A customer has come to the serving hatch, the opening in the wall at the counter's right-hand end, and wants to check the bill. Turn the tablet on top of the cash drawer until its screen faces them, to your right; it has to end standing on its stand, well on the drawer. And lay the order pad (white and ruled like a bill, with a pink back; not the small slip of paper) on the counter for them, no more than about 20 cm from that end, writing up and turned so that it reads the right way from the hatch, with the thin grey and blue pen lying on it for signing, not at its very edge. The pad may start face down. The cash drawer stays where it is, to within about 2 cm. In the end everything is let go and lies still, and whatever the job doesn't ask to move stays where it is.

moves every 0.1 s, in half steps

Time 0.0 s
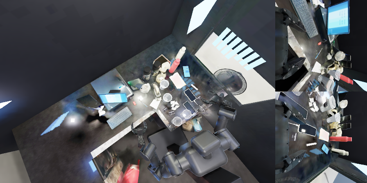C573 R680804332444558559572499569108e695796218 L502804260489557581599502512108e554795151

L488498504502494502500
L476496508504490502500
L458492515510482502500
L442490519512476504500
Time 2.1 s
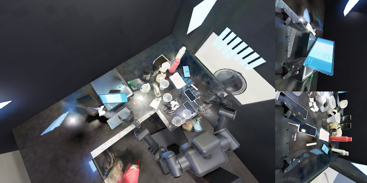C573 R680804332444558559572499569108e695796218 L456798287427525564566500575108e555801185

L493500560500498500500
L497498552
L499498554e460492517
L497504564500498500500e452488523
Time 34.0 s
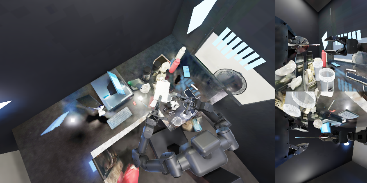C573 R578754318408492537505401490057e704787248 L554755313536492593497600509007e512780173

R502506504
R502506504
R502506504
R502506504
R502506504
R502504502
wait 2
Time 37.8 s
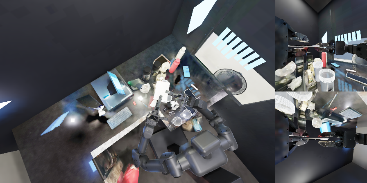C573 R565754324407493537504401490007e693788256 L554754313536492593497599510029e512780172

L500506500
L500506500
R516500516 L492506484500500500508
R531504535500502500494 L487506468500500500508
R559514563500506498494 L473516448500498502513
R577516575498508498494 L461522437500496502510
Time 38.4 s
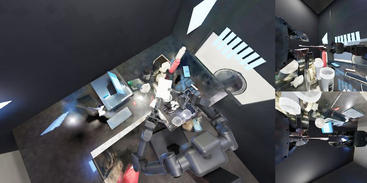C573 R573755331408492538505401491007e698786257 L550755306535490593497599511039e511776164

R607530568498514498494 L449538437498492500508
R623542546498516498494 L441544441500490500500
R632556528496518496494 L439550443500490500500
R634556522496520496494 L437550443500488500500
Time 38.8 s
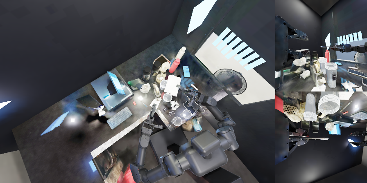C573 R597761340413492548504401491007e711781250 L539761294529488595497599514045e511770149

R636556518496520496494e563482423 L433552443500488500500
R638558516496520496494e553480423 L433552443500488500500
R640556512496520498494 L433552443500486500500
R640556510494520496494 L435550443500486500500
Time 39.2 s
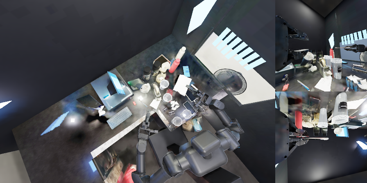C573 R624770344420493560503400492007e721777235 L527769283521485597496599516045e517766137

R638554506494520496494 L441546449500490500500
R638552502496518498494 L445540455500490500500
R640554496494518498494 L459530467498492500505
R642552492494520498494 L472524476498494500505
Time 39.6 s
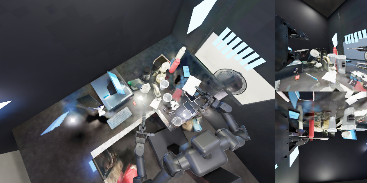C573 R651778344428495570501400494007e727772223 L517775275515485598496599516047e521765132

R640548486496520498494 L486512488
R640548482496520498494 L494508496
R640548480494520498494 L500504498
R640546478494518500494 L500504498
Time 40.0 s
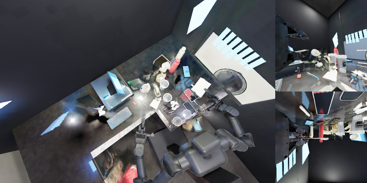C573 R679786340438496579501400496007e729769212 L516776274514485598495599516049e522764131

R640546476496518500494 L500504498
R640546476496520498494
R638546474494518498494
R638546474496518500494
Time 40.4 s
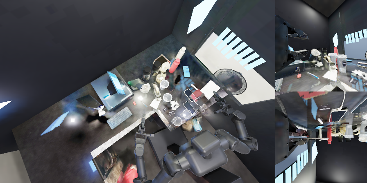C573 R706794335449497586501400497007e731765208 L516776274514485598495599516050e522764131

R632554470496516498494
R625560466496514498494
R617568458496510498494
R611578454496508500494
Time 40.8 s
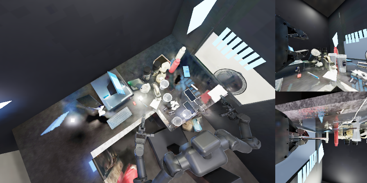C573 R731806327456498590501400498007e733763212 L516776274514485598495599516050e522764131

R597574458496508500494
R583568463496508500494
R556548475
R538534487
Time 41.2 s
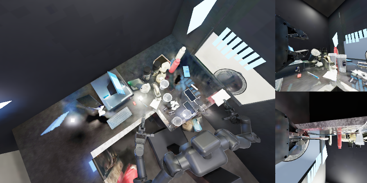C573 R745818320460499592501400499007e733764222 L516776274514485598495599516050e522764131

R518514498
R506504502
hold
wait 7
R502530498
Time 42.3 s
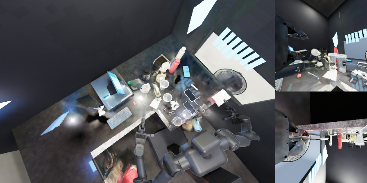C573 R747820319460499592501400499007e732765228 L516776274514485598495599516050e522764131

R504560494
R498558502
R496536516e463524571
R496514514502500500526
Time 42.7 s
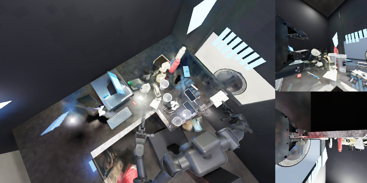C573 R747829318461501592499400500008e726770242 L516776274514485598495599516050e522764131

R500506508502500502526
R500506502502498502522
R498506500500498502508
R498506500
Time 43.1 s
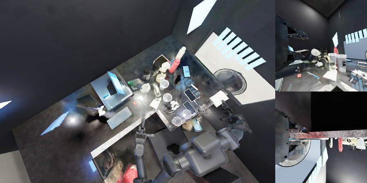C573 R747829319461500592500400500031e725771243 L516776274514485598495599516050e522764131

R498506500
R498506498
R500504498
R498510500488496496512
R496514500474496490512
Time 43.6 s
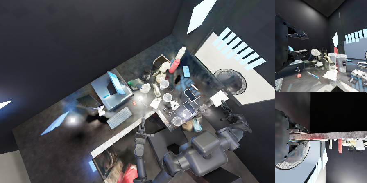C573 R747831319459506591498400506037e726770241 L516776274514485598495599516050e522764131

R498508500468496483520e562450355
R494506498466500479515e567444329
R482520474454498481521e557440343
R492506472456498481515e540442385
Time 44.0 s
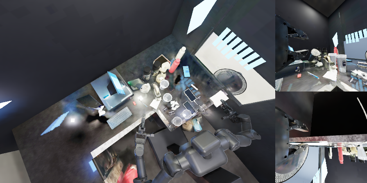C573 R746835320460531586487405528059e734762225 L516776274514485598495599516050e522764131

R498498482462496479521e527446434
R498502492468496483514
R496508492468496485521
R496508496468496483515
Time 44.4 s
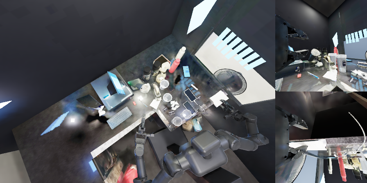C573 R745837318464556574475417551081e738754217 L516776274514485598495599516050e522764131

R494506500470496486519
R494508500474496488513
R496512502482496490511
R496516502488498494506
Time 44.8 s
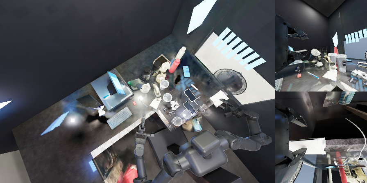C573 R745839318468571563468429563098e739750218 L516776274514485598495599516050e522764131

R496520500494498498500
R496522502
R490518516
R482514524
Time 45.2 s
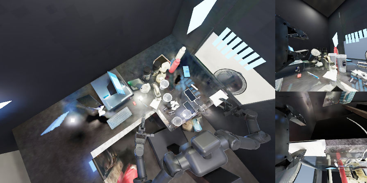C573 R743841321467570563468429563103e739751221 L516776274514485598495599516050e522764131

R476510528
R474510528
R474510530
R500500500500500500500
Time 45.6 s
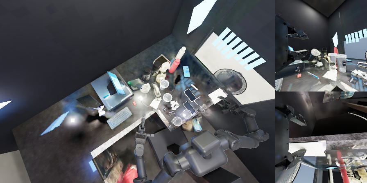C573 R740841326467570563468429563102e739752224 L516776274514485598495599516050e522764131

R500500500500500500500
R512504494
R498502504
hold
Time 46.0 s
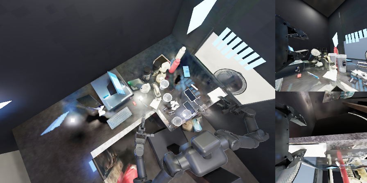C573 R741841326468570564469429563101e739752223 L516776274514485598495599516050e522764131

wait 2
R500488498
R502472496
R502436492
R502412486500498500500
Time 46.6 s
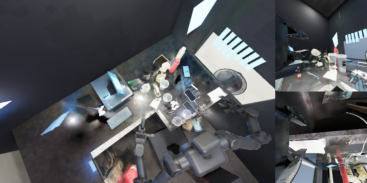C573 R741833325468571563469429564101e740749219 L516776274514485598495599516050e522764131

R492388488502496502500
R484378490502496502500
R452392509502502508495
R424410529500508514495
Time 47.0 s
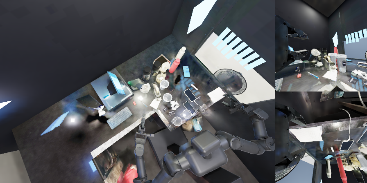C573 R734811326465569563473428564099e741743211 L516776274514485598495599516050e522764131

R397424542498510520490
R389428548498512522493
R383434548498512522490
R381436548500510522493e496526510
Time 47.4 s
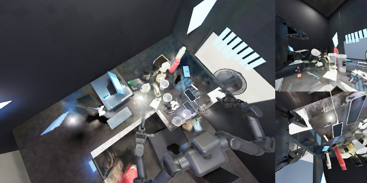C573 R713798335461566564490427568089e740744210 L516776274514485598495599516050e522764131

R375442544498510520489e496528522
R371446542496510522492
R363452534496508522489
R364460530494508522493
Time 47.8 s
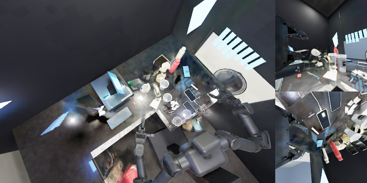C573 R688789343457562565508430571077e740748217 L516776274514485598495599516050e522764131

R358468524492506522490
R356472522492506520493
R354476518492506520489
R352476516492506520492e484498612
